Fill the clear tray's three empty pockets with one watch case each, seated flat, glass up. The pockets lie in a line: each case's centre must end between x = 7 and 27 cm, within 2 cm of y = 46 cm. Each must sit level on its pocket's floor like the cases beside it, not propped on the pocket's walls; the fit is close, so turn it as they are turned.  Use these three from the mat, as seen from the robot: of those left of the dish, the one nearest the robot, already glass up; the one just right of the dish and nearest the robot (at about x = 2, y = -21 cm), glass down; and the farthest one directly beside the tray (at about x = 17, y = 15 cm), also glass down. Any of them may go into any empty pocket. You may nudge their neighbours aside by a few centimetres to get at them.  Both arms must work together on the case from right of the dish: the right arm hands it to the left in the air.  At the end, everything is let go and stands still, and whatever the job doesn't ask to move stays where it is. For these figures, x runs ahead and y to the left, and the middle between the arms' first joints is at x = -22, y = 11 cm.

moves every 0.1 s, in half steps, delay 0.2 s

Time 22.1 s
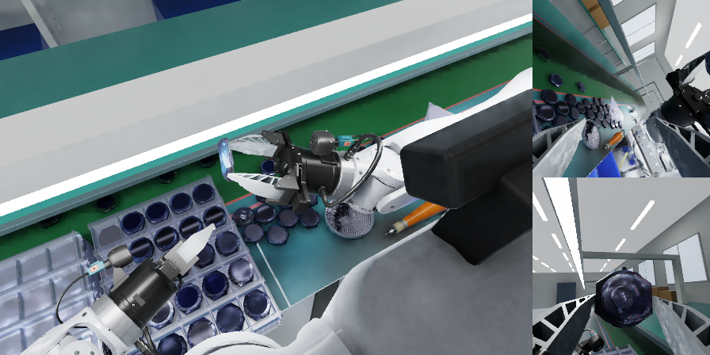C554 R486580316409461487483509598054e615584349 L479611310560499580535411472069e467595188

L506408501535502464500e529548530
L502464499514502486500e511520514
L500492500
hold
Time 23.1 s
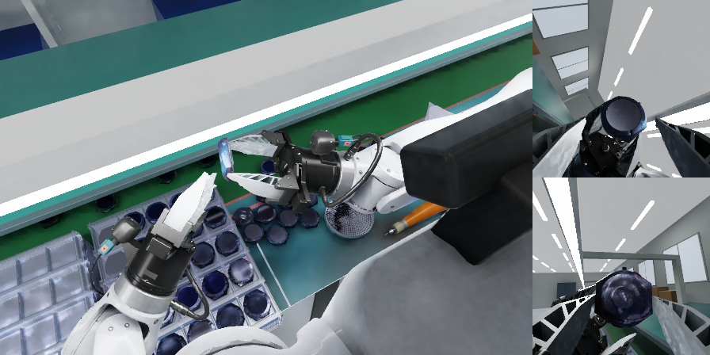C554 R486580316409460487483508598054e615584349 L484583313550452572504418443069e477610195

L505492503e491488492
L504496505e486490496
L508500507
L507498505
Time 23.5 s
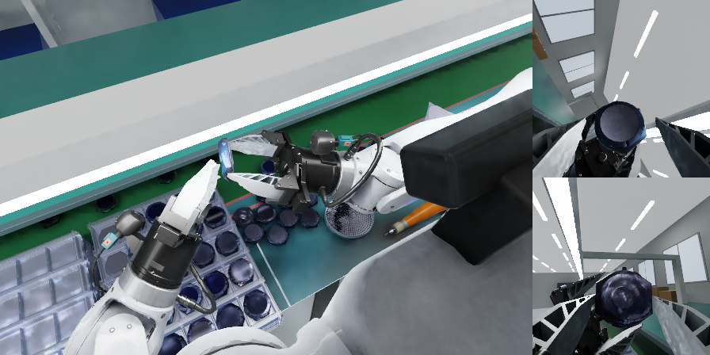C554 R486580316409460487483508598054e615584349 L485580315548455575507416445069e478609193

L505496506
L505494506
L505494506
L502496503500500500460
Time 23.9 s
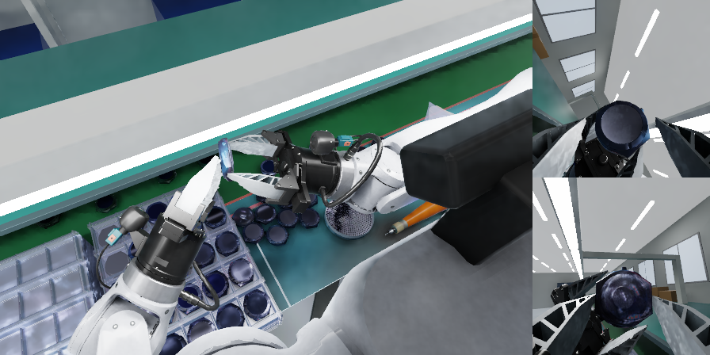C554 R486580316409460487483508598054e615584349 L486580317548455575507416446069e476609194

L501500502500500500460
L500500500500500500460
L500500500500500500460
L500500500500500500460
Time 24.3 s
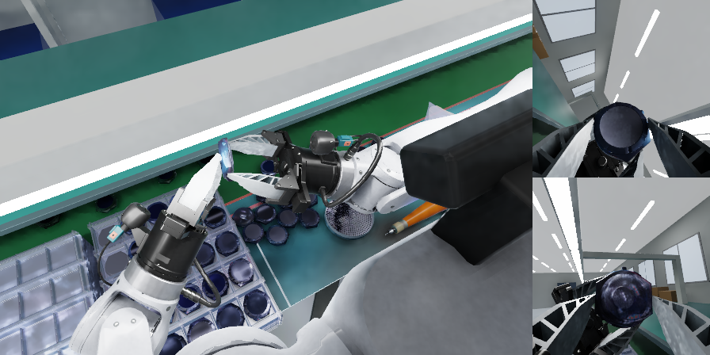C554 R486580316409460487483508598054e615584349 L487580317548455575507416446053e476609194

L500500500500500500460
hold
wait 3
R500500500500500500514
R500500500500500500512
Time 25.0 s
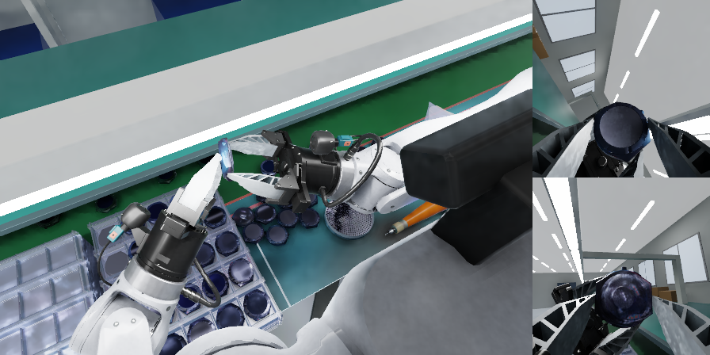C554 R486580316409460487483508598054e615584349 L487580317548455575507416446053e476609194

R500500500500500500510
hold
hold
hold
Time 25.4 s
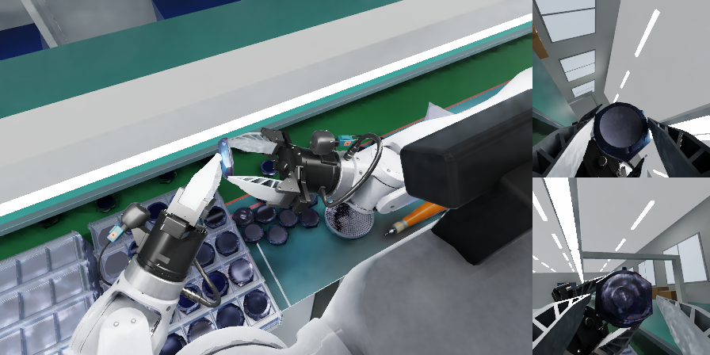C554 R486580316409460487483508598065e615584349 L487580317548455575507416446053e476609194

R503502500 L499500498
R506504501 L496500498
R508506501 L492500499
R510508500 L492502499
R510508500 L492500499
R509508498 L493500498
R509508498 L492500496
